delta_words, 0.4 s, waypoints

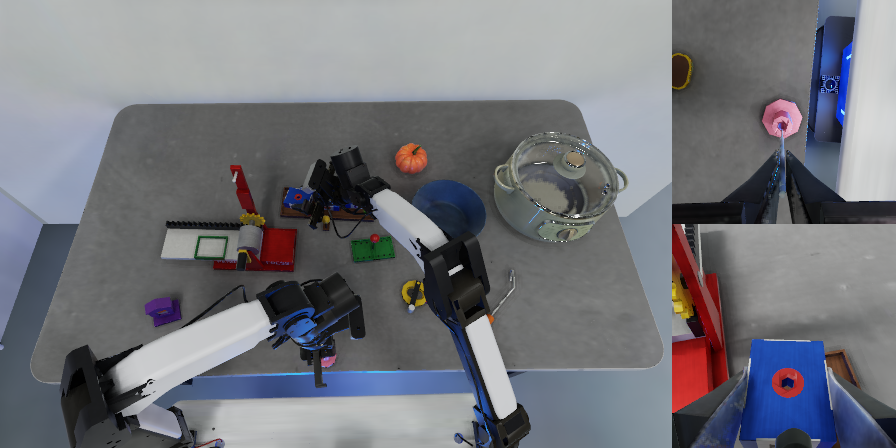R -87 831 510, -77 59 23, 28 0 96, 46. L -23 775 163, 17 99 2, 11 0 -99, 3. Camera 914, 0 88 47, 100 0 0

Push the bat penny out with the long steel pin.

R left 4 down 21 away 21 tipright 1 close 45 L right 0 tipaway 0 close 3
